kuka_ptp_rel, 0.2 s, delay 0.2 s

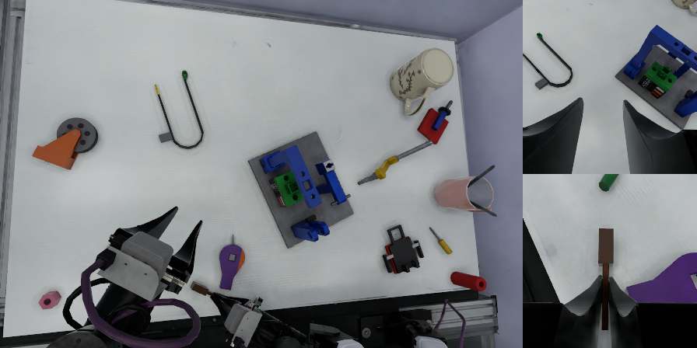R joints 82 111 40 49 20 8, 113 137 21, 46 81 -36, 87 -49 0, 6. L joints -7 45 40 -9 23 -6, 285 204 250, 85 -49 -20, -46 -87 19, 38. Camera 297 199 700, 12 -23 -97, -2 -97 23

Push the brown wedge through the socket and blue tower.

R: PTP_REL {A1 0.44, A2 -6.38, A3 -0.30, A4 -5.73, A5 0.49, A6 -2.58}
R: GRIP(0.0)
L: PTP_REL {A1 -0.81, A2 0.57, A3 -0.06, A4 -0.97, A5 3.06, A6 6.70}
L: GRIP(31.8)
